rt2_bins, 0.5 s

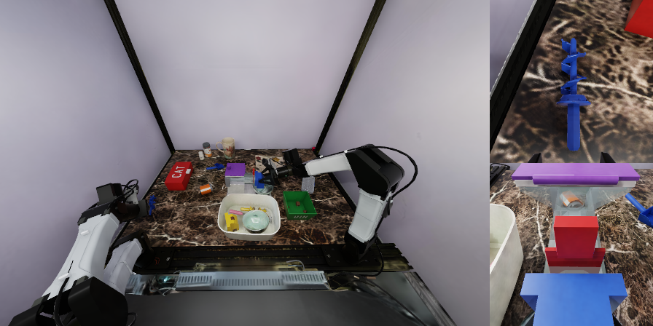R 322 -73 117, 3 92 -39, 100 -3 1, 42. L 172 477 76, 55 20 -81, 33 -94 -1, 42. Camera -170 14 643, 76 -1 -65, -1 -100 0

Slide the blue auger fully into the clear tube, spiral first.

0 128 128 128 128 128 128 170 132 129 106 128 128 125 141
